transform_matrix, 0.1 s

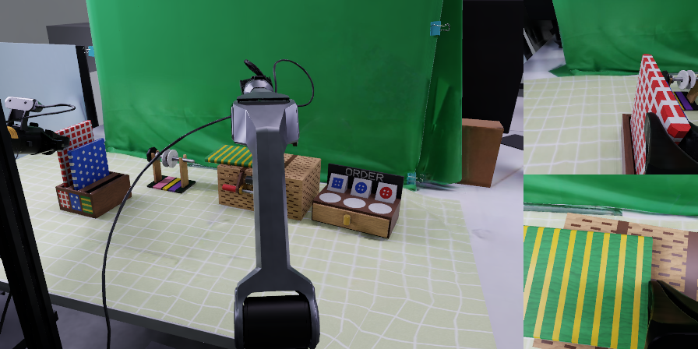R 552 -105 124, 53 5 -85, 9 -100 0, 0. L 350 344 178, 95 -5 -31, -6 -100 -1, 12. Camera -370 -413 490, 87 31 -39, 34 -94 0
right matrix: 0.842 0.091 0.531 0.552 0.076 -0.996 0.049 -0.105 0.533 0.000 -0.846 0.124; gripper: 0.000
left matrix: 0.307 -0.056 0.950 0.350 -0.025 -0.998 -0.051 0.344 0.951 -0.008 -0.308 0.178; gripper: 0.012

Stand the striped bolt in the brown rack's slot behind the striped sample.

right matrix: 0.845 0.079 0.529 0.550 0.062 -0.997 0.050 -0.130 0.532 -0.009 -0.847 0.149
left matrix: 0.304 -0.051 0.951 0.350 -0.024 -0.999 -0.046 0.348 0.952 -0.009 -0.305 0.158; gripper: 0.000
